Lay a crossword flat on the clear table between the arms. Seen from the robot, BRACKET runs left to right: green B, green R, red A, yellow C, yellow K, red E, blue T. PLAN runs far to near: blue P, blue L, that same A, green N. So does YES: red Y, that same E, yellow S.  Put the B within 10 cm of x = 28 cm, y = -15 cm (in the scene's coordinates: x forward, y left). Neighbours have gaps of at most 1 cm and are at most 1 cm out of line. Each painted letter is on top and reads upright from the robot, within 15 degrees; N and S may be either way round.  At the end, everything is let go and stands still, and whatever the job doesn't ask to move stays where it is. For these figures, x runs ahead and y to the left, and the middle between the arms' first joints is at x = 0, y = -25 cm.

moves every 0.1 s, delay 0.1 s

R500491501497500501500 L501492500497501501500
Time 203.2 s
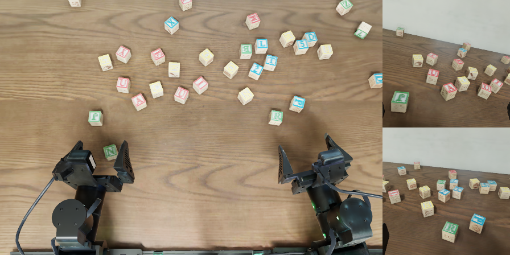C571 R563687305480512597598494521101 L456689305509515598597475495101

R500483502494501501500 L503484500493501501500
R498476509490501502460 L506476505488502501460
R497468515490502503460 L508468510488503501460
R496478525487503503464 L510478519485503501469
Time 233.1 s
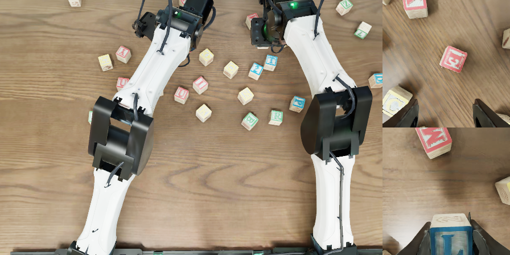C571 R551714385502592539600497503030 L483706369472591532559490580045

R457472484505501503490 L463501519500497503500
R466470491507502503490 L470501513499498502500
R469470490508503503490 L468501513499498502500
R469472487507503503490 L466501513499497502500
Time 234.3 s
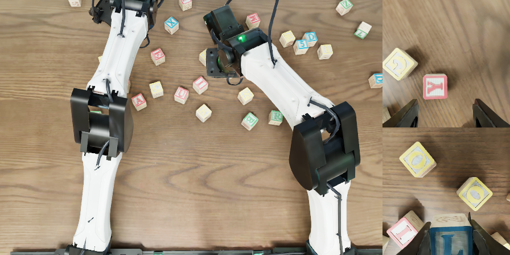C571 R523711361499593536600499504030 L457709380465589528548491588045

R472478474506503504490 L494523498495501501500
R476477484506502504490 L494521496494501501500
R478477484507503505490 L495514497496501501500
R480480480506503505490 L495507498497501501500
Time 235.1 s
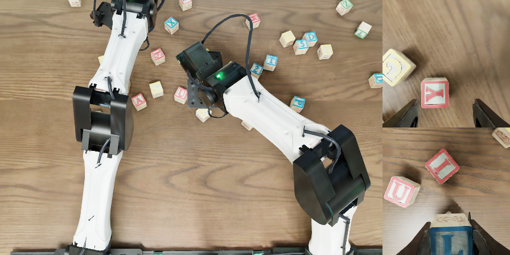C571 R511711339498593537600501504030 L457714380464590526548494588045

R482483470506503506490 L496503498
R484484468506503506490 L497503498
R485484470506503506490 L498503498
R486485469506504506490 L499503498
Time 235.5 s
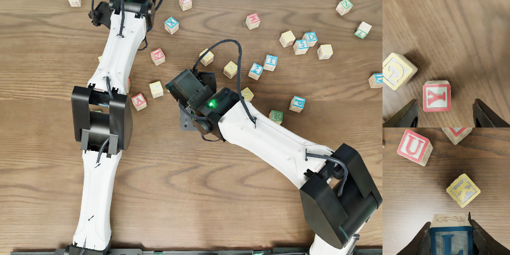C571 R507711326497593537600502504030 L456714380464590526548494587045

R487487469506504506490 L500502498
R489488470505504506490 L500501499
R491490476505503506490
R492491482505503506490
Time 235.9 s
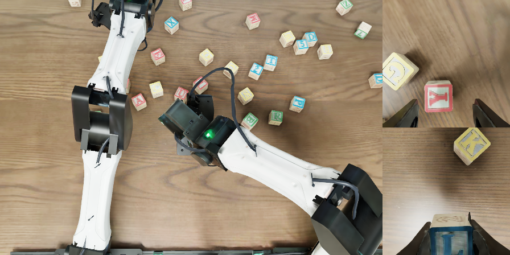C571 R506711313495592538600503504030 L456715380464590525548495587045

R493492487505503506490
R492490493505503505490
R492492499504502504490
R491494503504502503490
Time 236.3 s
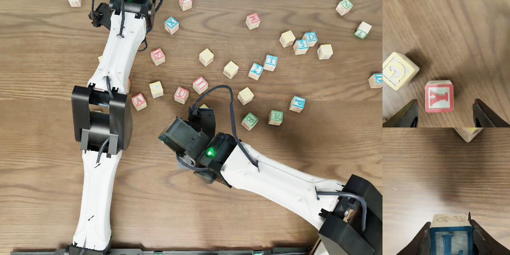C571 R506713307495592539600504503030 L456715380464590525548495587045

R492496504503501502490
R492498505503501502490
R491501505502501501490
R492504504
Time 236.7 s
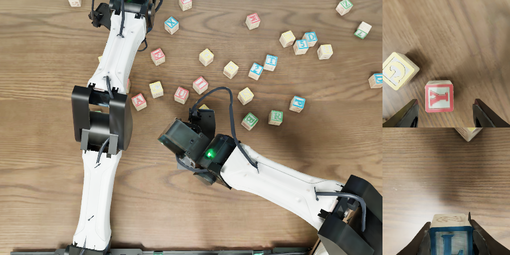C571 R506714307495592539600505502030 L456715380464590525548495587045

R492505504
R492503504
R493501504
R493500504
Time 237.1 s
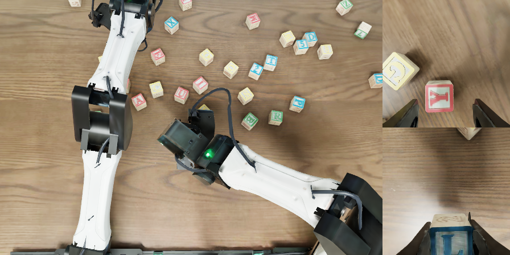C571 R506715307495592539600505501030 L456715380464590525548495587045

R493500504
R493499504
R492499504
R493498503
R494497503
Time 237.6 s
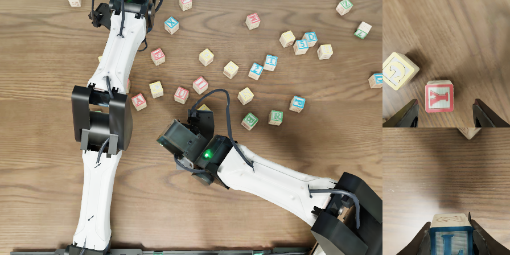C571 R506716307496592539600504501030 L456715380464590525548495587045

R494495504
R495495504
R495495503
R497496502
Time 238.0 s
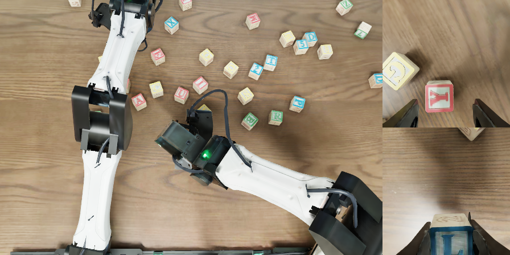C571 R505716308495592540600505501030 L456715380464590525548495587045

R498498501
hold
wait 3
R501508500499500498490 L497508500499499502507
R501514500498500496490 L494515499498499504507
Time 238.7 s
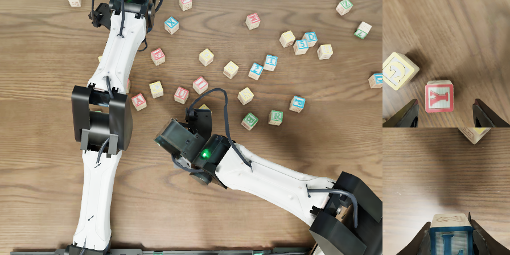C571 R504715308495591541600505501030 L456715380464590525548495587046

R501517500498500496490 L493520499497498505500
R501516500498500497490 L494523499496499504500
R501512500499500498490 L496521500497499503500
R502511499499500498490 L498515501
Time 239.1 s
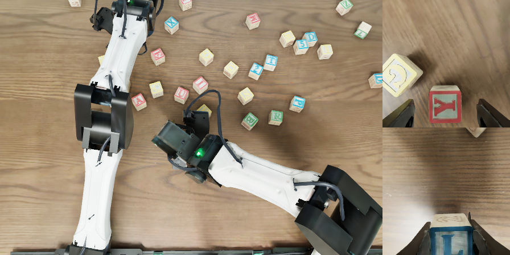C571 R504720308498592538600502501030 L454720379460589521548500588051

R502510499499500498490 L498510503
R502509499 L498511502
R503510499499500497490 L499512501499499501500
R503510499498500497490 L499514500
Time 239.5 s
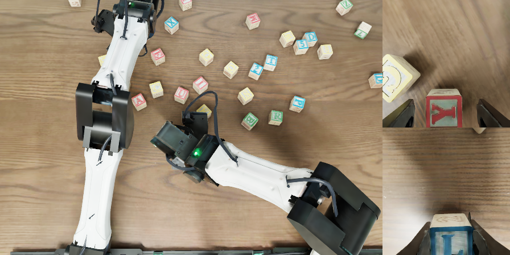C571 R504723308499593538600501501030 L454723380460589521548500588051

R502509499 L499513502
R501505499 L499508502
R501502499 L499503503
L499501504
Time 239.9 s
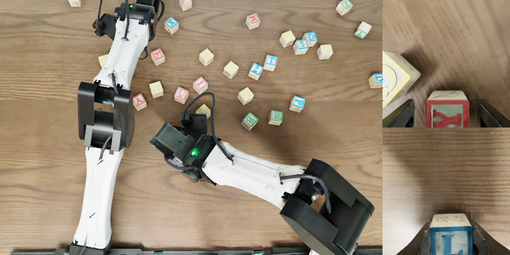C571 R504725308501593537600499501030 L454726379459589519548503588051

L499500504
L499500504
L499500504
L500500504
L500499503
L500498502
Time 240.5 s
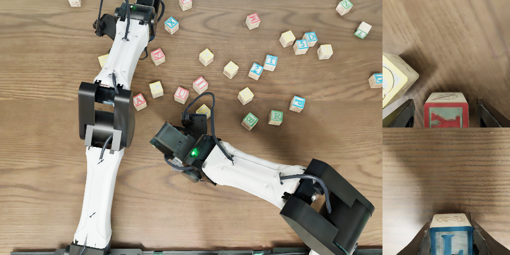C571 R504725308501593537600499501030 L454727379459589519548503588051

L500498502
L500498502
hold
hold
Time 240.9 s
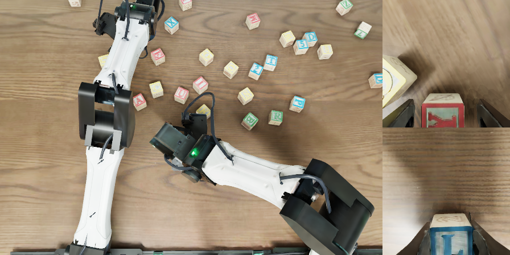C571 R504725308501593537600498501030 L454726380459589520547502588051

R501500500500500500521 L500501499499500500463
R501500500500500500521 L500501499499500500463
R501500500500500500514 L500501499499500500482
R501500500 L500501499500500500486
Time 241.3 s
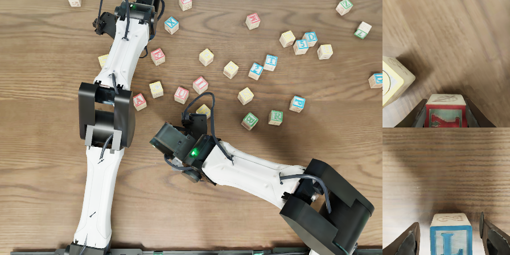C571 R504725308501593537600498501049 L454726380459589521547501588029

R501500500 L500501499500500500486
R501500500 L500501497499500500486
R501500500 L500501497
R501500500 L500501497
R501490500501500502500 L500488498501500500490
R500479500502500503500 L500475498502500500490
R500467500504500506500 L500459498505500499490
R499455501506500508500 L501442501509500498490
R498463501504522517500 L502444505501521504490
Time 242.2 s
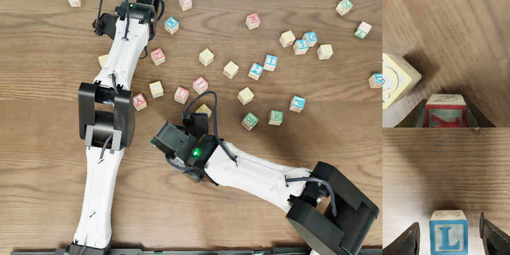C571 R504721308499593538600500501049 L453725379458589519547503588029

R500478500500543523500 L502452506490542510490
R501491499496560529505 L501468503479559517490
R501493499495569532505 L501478503474568520490
R509488508495559526500 L501478503472572521490
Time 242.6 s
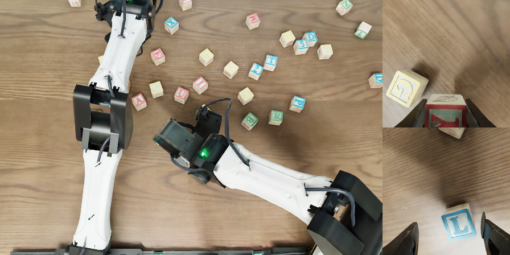C571 R504715309496592540591520464052 L454717379459588523574518565029

R516482516495547519500 L501478503471574522490
R521479526496534513500 L508474503480558515490
R525479533497526510500 L515471502488542509490
R528483533496521508500 L522469501495529503490
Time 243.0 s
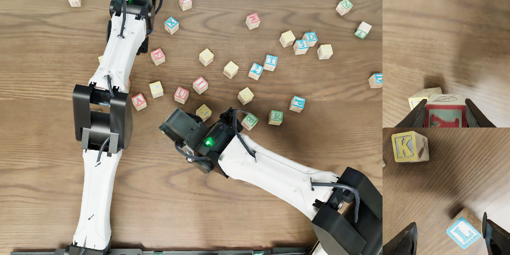C571 R510713313500593537561529426054 L454718379458588523590543502029

R518487522497513506500 L520468502499520500490
R519490520496512505500 L531467500502518496490
R524493520495512504500 L543468497502518493490
R531493526494514505500 L552469495503519491490
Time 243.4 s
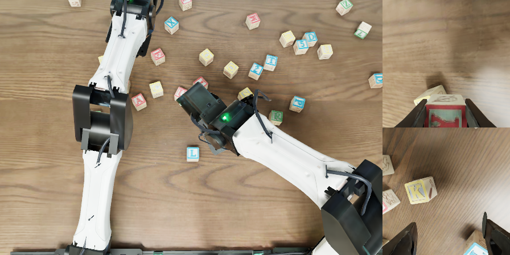C571 R519709322503594533545529415054 L457716377461589524588544482029

R523496520495511504500 L545472497504516491490
R522497517495510504500 L543473494503516491490
R526497517495511504500 L543474491503516491490
R534497521494514505500 L549474489503518490490
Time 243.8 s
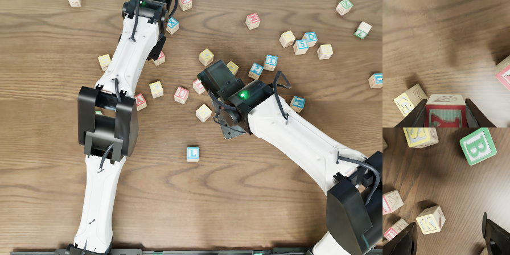C571 R527708328505595529535526410054 L467715376468591527588539472029

R525497516496511505500 L543473492503515491490
R525498514496511505500 L543473491503516491490
R528498513495512505500 L543475488503517491490
R536498517495514506500 L548475484503519490490
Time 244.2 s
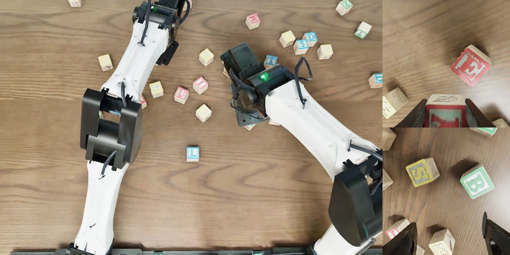C571 R537707333506597525522523405054 L476714372476593529586534461029

R527499513496511505500 L542474488503516491490
R527499511496511505500 L542473486503516490490
R530499510496512506500 L542475484503517490490
R537499512495514507500 L546475480502519490490
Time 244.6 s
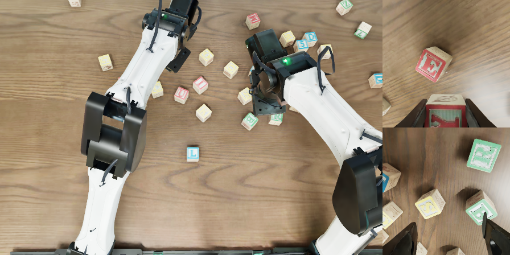C571 R548707337507598520509520402054 L485714368485594531582530450029

R528499509496511506500 L541475484503516491490
R527501508497511506500 L541475482503517490490
R531501506497512506500 L540476479503517490490
R539501507496514507500 L544476475503519489490
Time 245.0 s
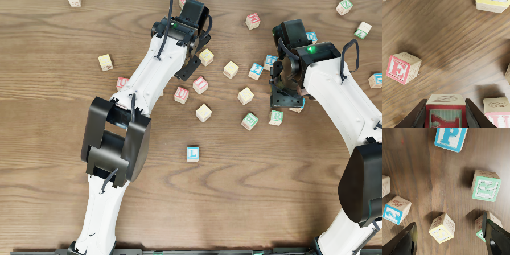C571 R559707340505598516495517402054 L494713362493595531576525440029

R530500505497511506500 L539476481503517490490
R523503504498512506500 L540476477503518490490
R521506502498514507500 L541478473503519489490
R523507502498515507500 L542478469502520489490
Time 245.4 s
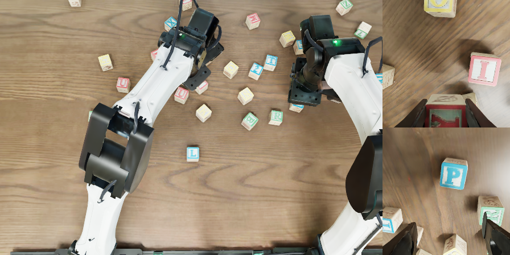C571 R570708342504599513482514403054 L502713356502595531569521431029

R518513501496512506500 L545477466502522488490
R507518501495507504500 L544477464502522487490
R500521501494503504500 L541478464502522488490
R499513502497502503500 L541478461502522488490
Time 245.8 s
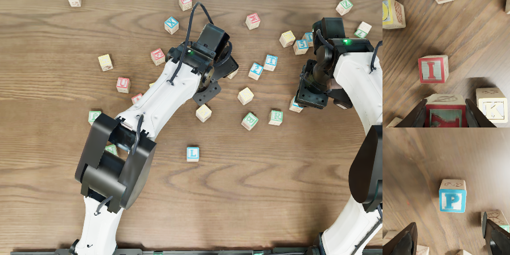C571 R575714341502600506471507404054 L512713345514595528557515419029

R499504503499502503500 L540479459502523487490
R500498504501502503500 L538480460502522487490
R500498504501502503500 L536480458502522487490
R500498504501501503500 L535481456502523487490
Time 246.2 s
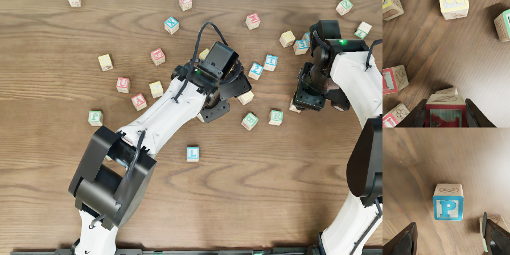C571 R575716341502600505471505404054 L520713335524594524545511411029

R500498504501501503500 L533481456502522488490
R501499503 L532481455502523487490
L530482453502523487490
L528482453501523487490
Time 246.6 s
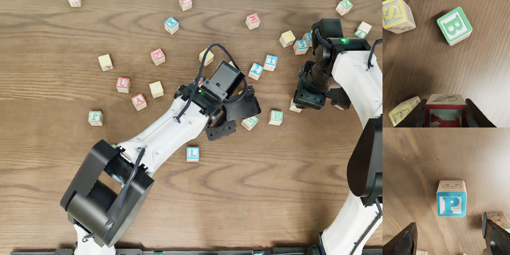C571 R575715342500600506470506405054 L526713323534592519530509405029

L525484457502523488490
L523486464503521488490
L520487469504520489490
L517486475503517491490
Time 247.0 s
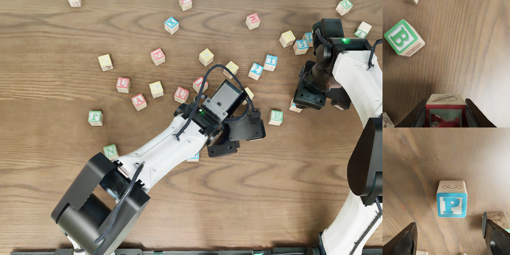C571 R575715342499600506470505405054 L530714312543589513514508401029

L515487481502513493490
L514489487501509493490
L514490490500508494490
L513493490500507495490
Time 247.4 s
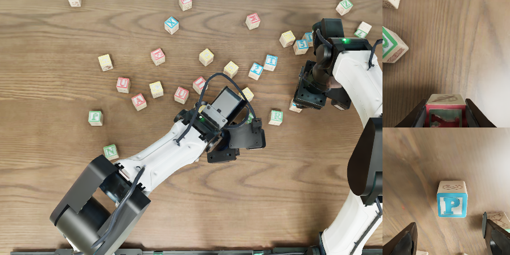C571 R575715342499600506470505405054 L531716309545589511508508401029

L513495491499507495490
L512498491499506496490
L512500490498506496490
L512500490498506496490
L512499490498507496490
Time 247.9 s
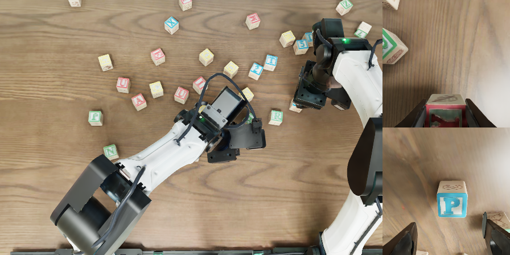C571 R575715342499600506470505405054 L531716309545589510507508401029

L512498490499507496490
L512497490499506496490
L512496490499506496490
L512497490499506496490
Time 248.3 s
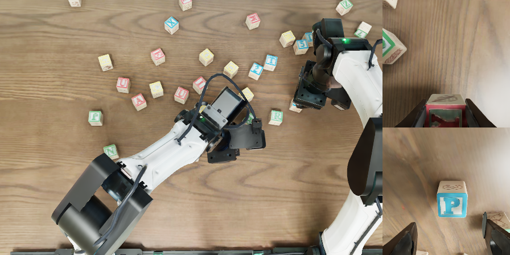C571 R575715342499600506470505405054 L531716309545589510507507401029

L509497492499505497490
L506498495499504498490
L503499498
L502499499
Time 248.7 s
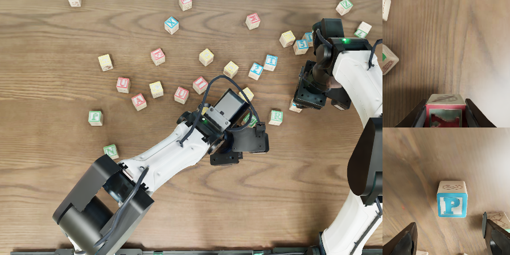C571 R575715342499600506470505405054 L533716307548588507503506400029

L501498500
L501498501
L501498501
L500498501
L500498502
L500498502
L501498502
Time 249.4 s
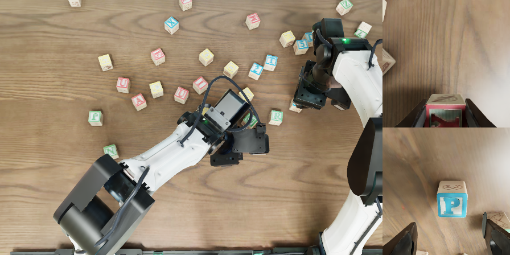C571 R575715342499600506470505405054 L534716306548588506502506400029

L501498502
L501498502
L501498502
L501498502
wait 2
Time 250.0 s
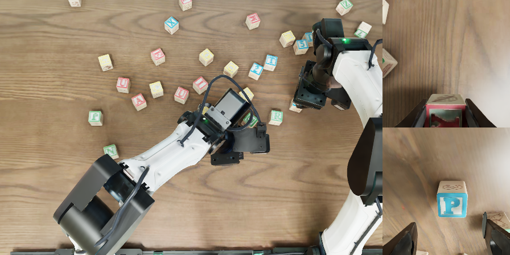C571 R575715342499600506470505405054 L534716306548587506502506400029

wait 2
R500509499498501499500 L500509500499499501490
R500516498496501499500 L500515501498499501490
R501518498495501499500 L500517501497499502490
R501516499497501499500 L500516500497499502490
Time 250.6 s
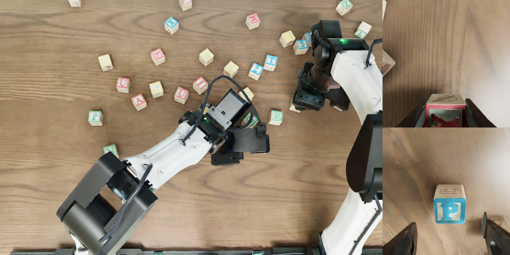C571 R575718341499600503470502405054 L534718306547588505502505400029

R501512501498501499500 L500513500
R501510501 L501510501
R500511501 L500509501499499500490
R500509501499501499500 L499510499
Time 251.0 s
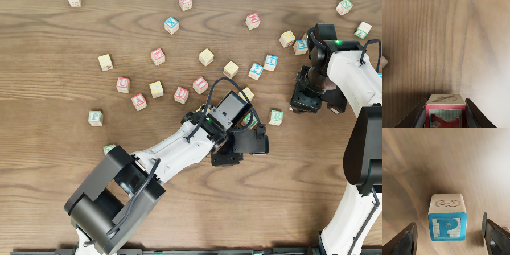C571 R575722341499600500470500405054 L534722307546589504501504400029

R500509499 L498511498497499502490
R501510500 L499510499
R501508501 L499509499
R500506499 L500505500
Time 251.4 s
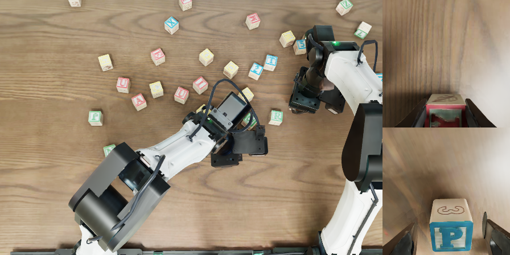C571 R575725342499600499470499405054 L534725306545589502501502400029

R500504498 L500503500
R501503498 L500502500
R501503498 L500502500
R500503498 L500502500
R500503497 L500502500
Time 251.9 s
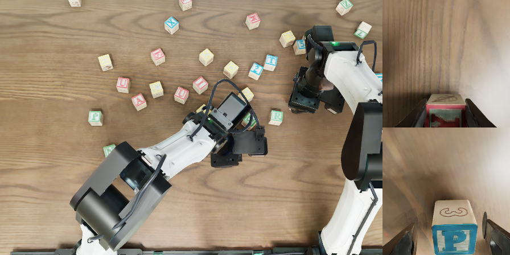C571 R575726342499600499469499405054 L534725306545590502501502400029

R500503497 L500502500
R500503496 L499503499
R499503496 L499502499
R499502497 L499502499
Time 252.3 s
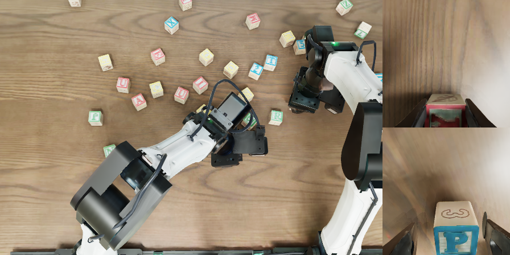C571 R575726342500600500469500405054 L534725307545589503502502400029

R500501498 L499502499
L499502499
L499501499
hold
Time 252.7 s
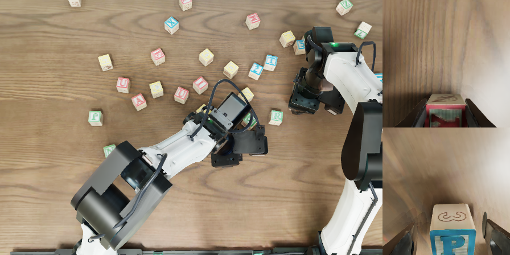C571 R575726342500600499469499405054 L534725307545589502502502400029

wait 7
R499500500499499500460 L499501499500500500523
R499500500499499500460 L499501499500500500523
R500500501500500500481 L499500500500500500516
R500500502500500500485
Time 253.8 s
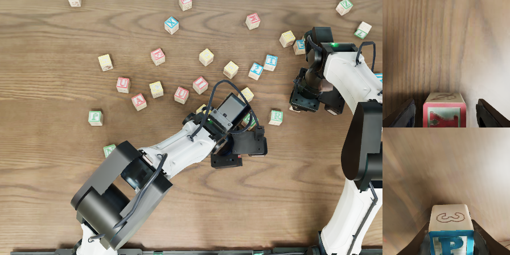C571 R575726342500600499469499405029 L534726306545589502502501400050

R500500501500500500485
R500500501500500500485
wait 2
L501488500502500499500
L501477500503500497500
L501465501505500495500
L502452502508500493500
R500487502502500500490 L501455513506497494500
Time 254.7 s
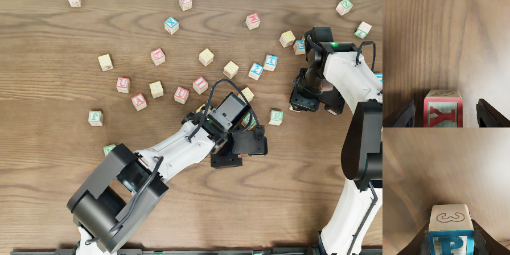C571 R575726342500600499469499405029 L534722306546589503502503400051

R500475501505500500490 L498464523503493497500
R500466503507500500490 L497474536502492499505
R500457505510500500490 L495477548503491499505
R500450506513500500490 L493485551503491500500
